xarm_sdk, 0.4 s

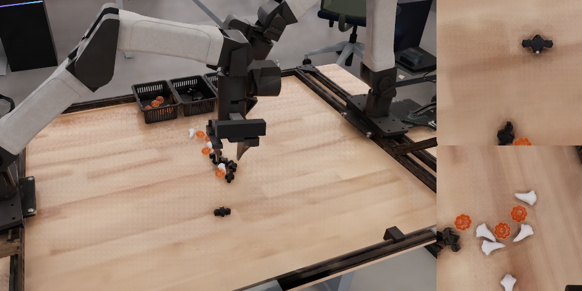R 73 -98 78, 13 41 -90, 96 -30 0, 33. L -60 -10 61, -22 8 -97, 20 98 3, 43. Camera -727 264 595, 77 -29 -57, -35 -94 0
right.set_servo_cartesian([73.2, -98.1, 78.5, 180.0, -25.5, 72.8])
right.set_gripper_position(381)
left.set_servo_cartesian([-60.2, -9.5, 61.0, 178.2, -13.5, 168.6])
left.set_gripper_position(499)

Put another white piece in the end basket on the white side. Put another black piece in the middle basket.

right.set_servo_cartesian([76.3, -90.2, 27.8, 180.0, -23.5, 74.0])
right.set_gripper_position(400)
left.set_servo_cartesian([-77.5, -10.4, 31.6, 179.9, -13.8, 169.0])
left.set_gripper_position(506)
